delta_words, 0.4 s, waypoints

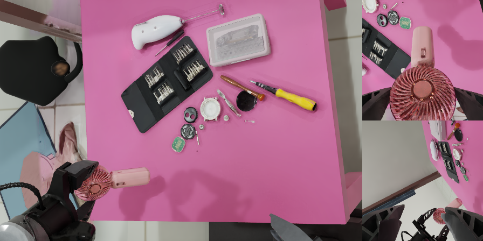R -148 507 -122, -76 17 63, -18 87 -45, 49. L -496 545 -84, -10 92 38, -35 32 -88, 68. Camera 701, -50 87 4, 87 50 0

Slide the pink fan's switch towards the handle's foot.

R right 0 tipaway 0 open 1 L left 32 down 6 near 11 tipaway 7 cw 27 tipleft 15 close 41
